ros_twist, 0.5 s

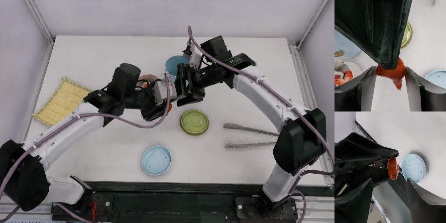R 283 3 226, 5 79 -61, 27 -60 -75, 47. L 272 32 204, 28 -81 -51, -96 -22 -17, 40. Camera -175 13 945, 50 2 -87, 2 -100 0

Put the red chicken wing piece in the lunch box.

right_twist: {linear: {x: -0.003, y: 0.006, z: -0.005}, angular: {x: 0.00, y: 0.00, z: 0.00}}
right_gripper: {position: 0.047}
left_twist: {linear: {x: -0.001, y: -0.002, z: -0.002}, angular: {x: 0.00, y: 0.00, z: -0.02}}
left_gripper: {position: 0.034}
